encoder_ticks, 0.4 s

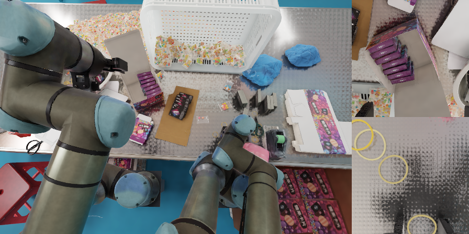R joints 57 -122 162 -130 -90 -118, 219 -186 14, 0 0 -100, -100 8 0, 36. L joints 74 -126 112 -103 -83 -15, 372 269 417, 46 1 -89, -2 100 0, 88. Camera 34 38 852, 37 2 -93, 1 -100 -2
2699,659,3890,564,1024,709,36,2884,612,3320,879,1106,1879,88

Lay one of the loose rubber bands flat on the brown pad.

2699,659,3890,564,1024,709,19,2884,612,3320,879,1106,1879,88
